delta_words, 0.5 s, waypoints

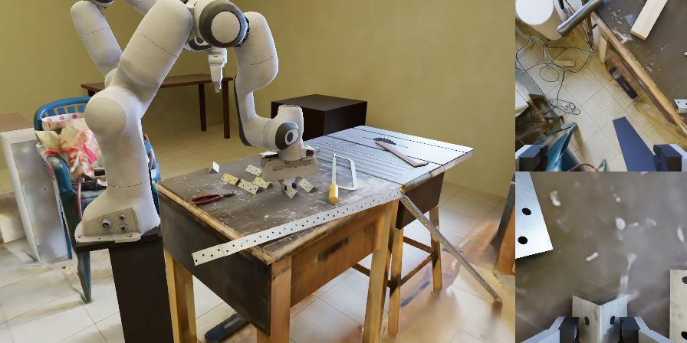R 111 504 1165, 2 100 0, 94 -2 34, 28. L -180 231 1650, 0 100 0, 5 0 -100, 77. Camera 521, 0 36 93, 100 0 0

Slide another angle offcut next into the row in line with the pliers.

R left 13 down 21 away 52 ccw 5 tipleft 2 close 1 L right 0 open 1
